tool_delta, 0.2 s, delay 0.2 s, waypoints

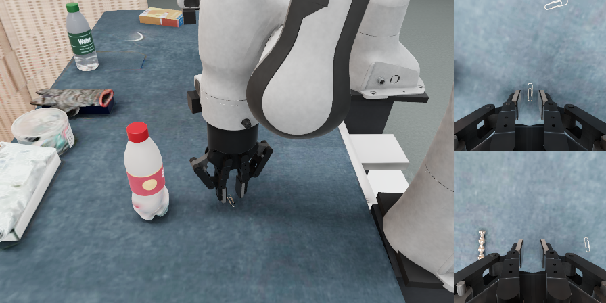R -18 403 778, -1 100 -1, -16 1 99, 22. L 9 438 421, 0 100 0, 93 0 36, 24. Camera 468, 0 64 77, 100 0 0

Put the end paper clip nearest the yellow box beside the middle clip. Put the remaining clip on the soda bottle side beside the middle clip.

R485600525500499473500 L501500500500500500500
